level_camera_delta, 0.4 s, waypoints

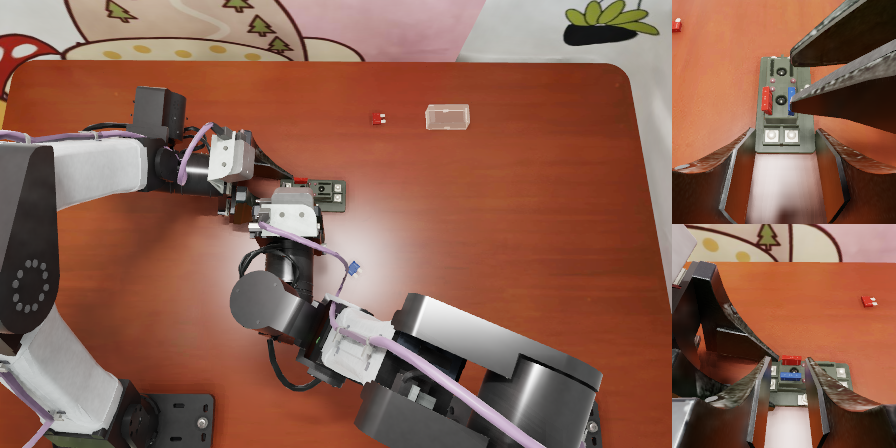R -55 604 196, 0 9 100, 100 0 0, 27. L -77 657 211, 97 24 -3, -2 -2 -100, 48. Camera 675, 0 97 24, 100 0 0

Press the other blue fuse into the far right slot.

R522492472455474493507 L500500500500500500490
